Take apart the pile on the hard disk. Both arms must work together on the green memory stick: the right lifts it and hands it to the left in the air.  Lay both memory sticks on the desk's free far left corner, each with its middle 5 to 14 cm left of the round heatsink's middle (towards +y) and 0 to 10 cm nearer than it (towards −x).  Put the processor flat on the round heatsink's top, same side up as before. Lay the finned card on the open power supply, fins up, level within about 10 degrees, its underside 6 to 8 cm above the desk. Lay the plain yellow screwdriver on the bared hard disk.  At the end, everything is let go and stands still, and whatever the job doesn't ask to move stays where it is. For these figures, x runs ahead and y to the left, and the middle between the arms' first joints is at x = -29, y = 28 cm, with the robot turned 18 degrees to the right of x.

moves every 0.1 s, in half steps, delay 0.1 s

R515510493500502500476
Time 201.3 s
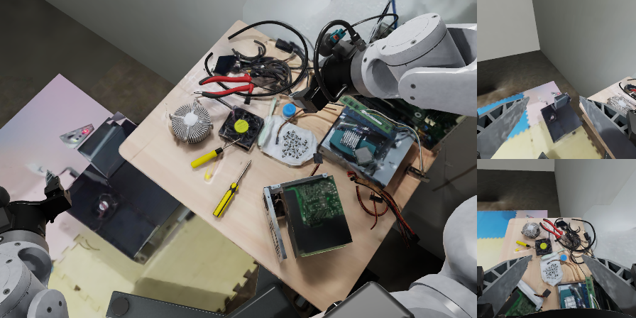C570 R528661348456581540564497577082e621577291 L411661299462556573589501545083e447647178

R529518485500502500476
R565544468495514496485
R590562456489528494500
R609580446486538493500
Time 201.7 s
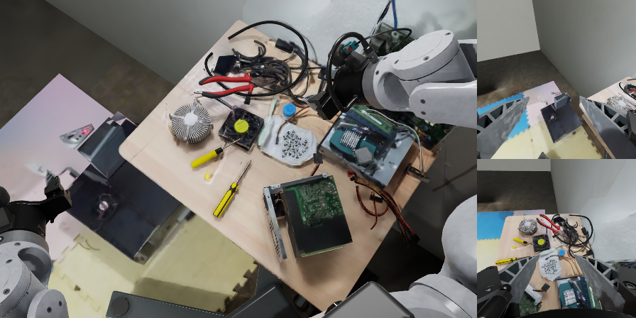C570 R538668344461582542572498570058e622574288 L411661299462556573589501545083e447647178

R612584445486544493500
R605592445484544492500
R598596447484542492500
R578592456488532493500
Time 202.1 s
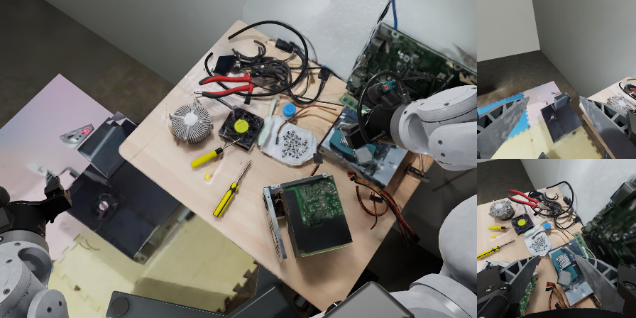C570 R559685335478587544590500544058e622572286 L411661299462556573589501545083e447647178

R558586464491522495500
R530566477494510498500
R514552486
R502526494
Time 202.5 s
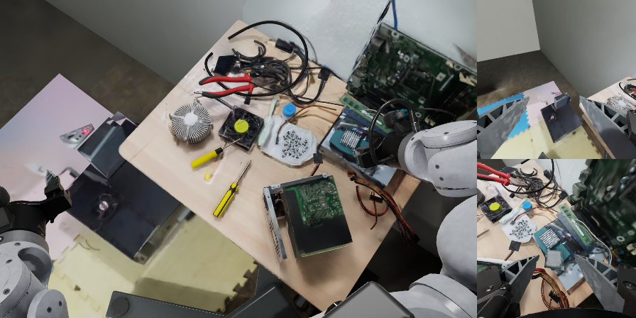C570 R567698330484589543594500535058e621576290 L411661299462556573589501545083e447647178

R499510496
hold
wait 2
R497512497
R496524494500502500500
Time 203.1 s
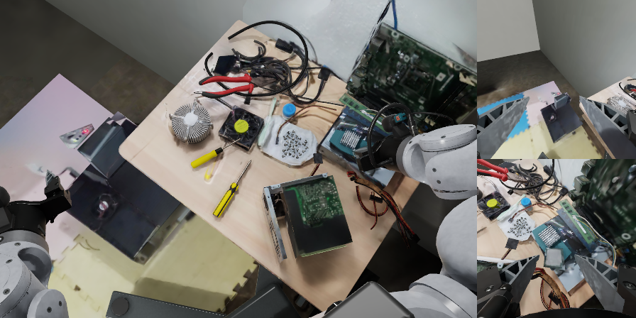C570 R567700330484589543593500536058e621579292 L411661299462556573589501545083e447647178

R496532492
R496534492
R498526495
R499518497
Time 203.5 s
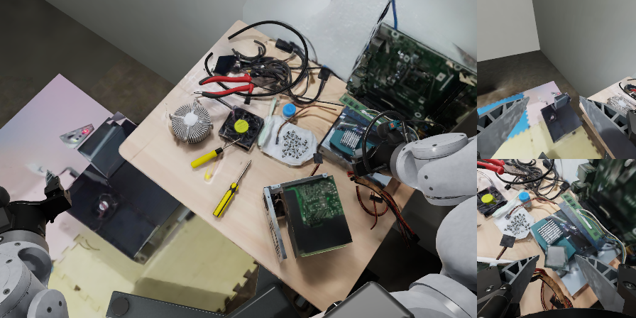C570 R566706329484589543594500535058e620583295 L411661299462556573589501545083e447647178

R500508500
hold
hold
hold
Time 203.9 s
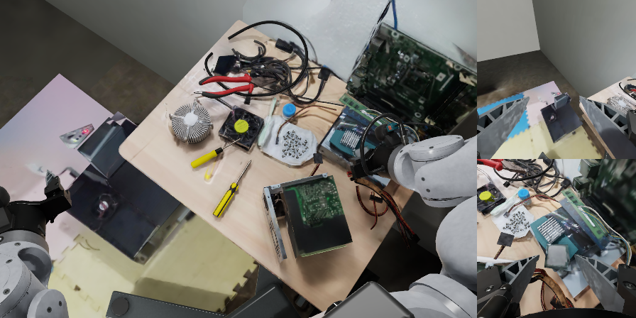C570 R566707329484589543594500535058e619584296 L411661299462556573589501545083e447647178

R502500501500502500460
R502500501500502500460
R500500500500502500460
R500500500500500500462
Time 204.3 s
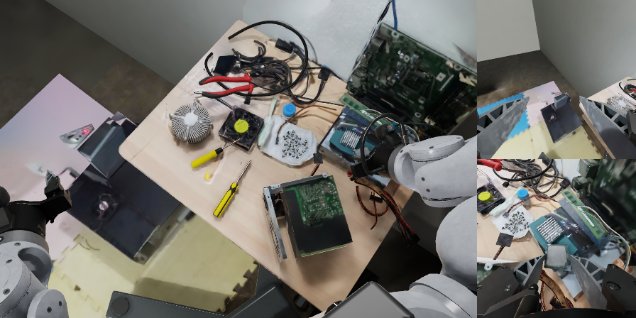C570 R566707329485589543594500534039e619584296 L411661299462556573589501545083e447647178

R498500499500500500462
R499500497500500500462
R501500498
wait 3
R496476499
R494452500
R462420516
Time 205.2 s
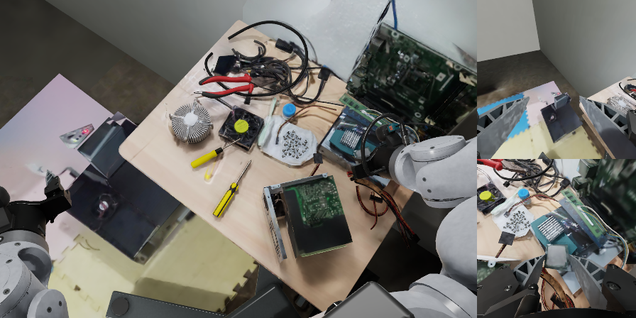C570 R565703328485589542594500534039e620582294 L411661299462556573589501545083e447647178

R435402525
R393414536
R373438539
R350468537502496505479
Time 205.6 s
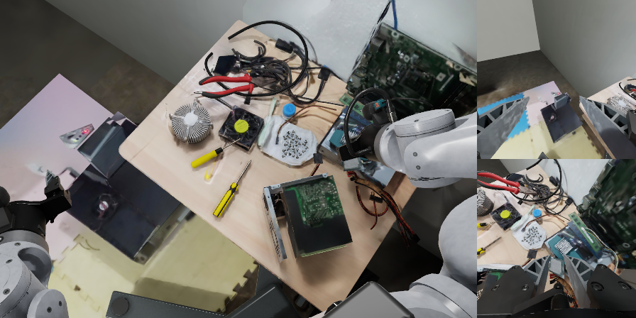C570 R550689333488590543595498532001e618584296 L411661299462556573589501545083e447647178

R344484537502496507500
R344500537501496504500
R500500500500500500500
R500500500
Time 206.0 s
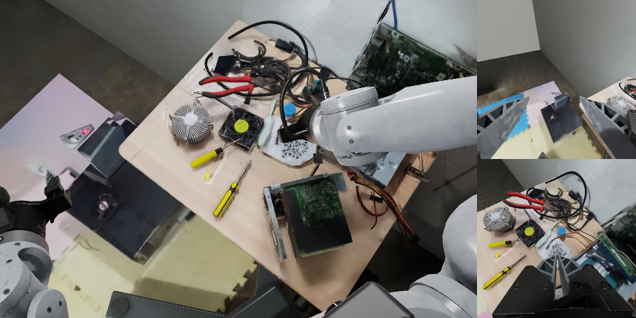C570 R528687338483589543594501535000e610597306 L411661299462556573589501545083e447647178

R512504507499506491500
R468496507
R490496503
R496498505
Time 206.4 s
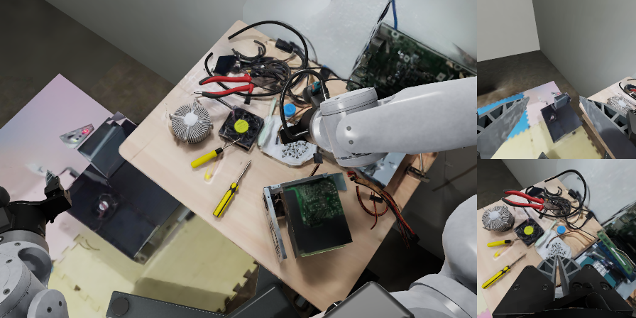C570 R531688338488590542595497532000e610598306 L411661299462556573589501545083e447647178

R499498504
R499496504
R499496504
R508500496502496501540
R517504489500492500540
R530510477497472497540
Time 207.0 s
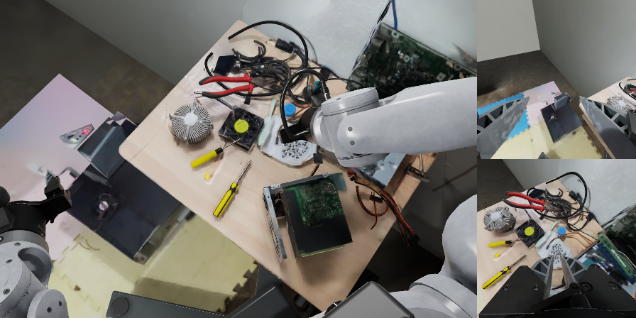C570 R531688338486590542594498535030e612596305 L411661299462556573589501545083e447647178

R533512474496454494526
R544512473495448490513
R543512475493444489500
R542512479493444489500
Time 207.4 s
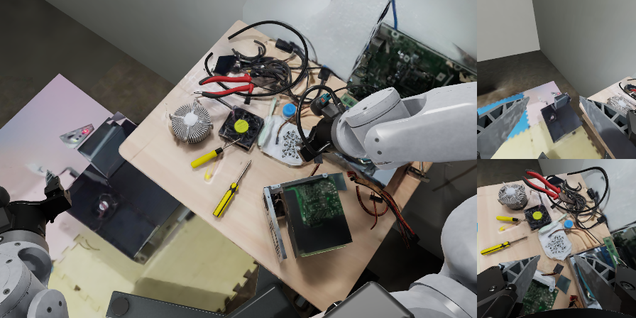C570 R536691331475592531572496569055e617589300 L411661299462556573589501545083e447647178

R542514484495444490500
R540514483495444490500
R541514481495444490500
R536512483495444492500
